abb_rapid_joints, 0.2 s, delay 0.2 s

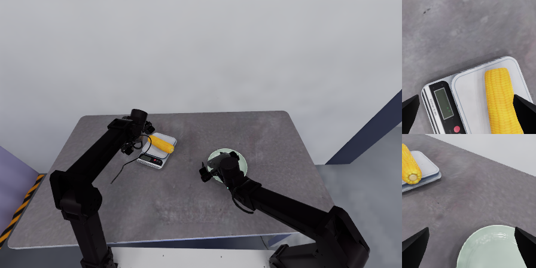R joints 37 83 44 14 13 -5, 370 -83 161, 84 35 -42, 45 -88 16, 88. L joints -12 112 103 -52 -19 -59, 486 259 155, 49 22 -85, 72 -65 25, 87. Camera -43 -23 809, 65 -1 -76, -2 -100 0
T_ROB_R: MoveAbsJ [37.2,82.8,44.1,14.1,13.4,-5.4], vmax, fine, tool0;
T_ROB_R: g_MoveTo 87.8;
T_ROB_L: MoveAbsJ [-12.1,111.8,102.7,-51.8,-19.3,-58.8], vmax, fine, tool0;
T_ROB_L: g_MoveTo 86.9;

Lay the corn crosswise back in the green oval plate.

T_ROB_R: MoveAbsJ [39.5,108.3,79.8,-4.7,2.1,-15.0], vmax, fine, tool0;
T_ROB_L: MoveAbsJ [5.0,104.9,97.4,-47.4,-1.4,-29.9], vmax, fine, tool0;
T_ROB_L: g_MoveTo 87.8;
